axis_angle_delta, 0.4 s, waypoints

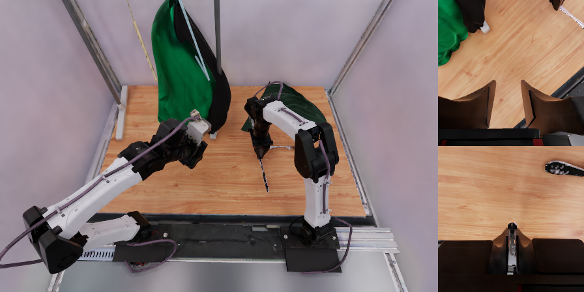R 314 -143 68, -10 -2 -99, 13 -99 1, 10. L 244 106 208, 56 -47 -68, -68 -74 -5, 44. Camera -111 12 859, 51 2 -86, 2 -100 -1

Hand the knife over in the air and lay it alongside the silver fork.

right position: 1.5 -2.0 0.4; rotation: 0.01 0.00 1.00 45.7; gripper: 0.0
left position: -1.2 0.7 -2.7; rotation: 0.58 0.77 -0.27 7.2; gripper: 4.5
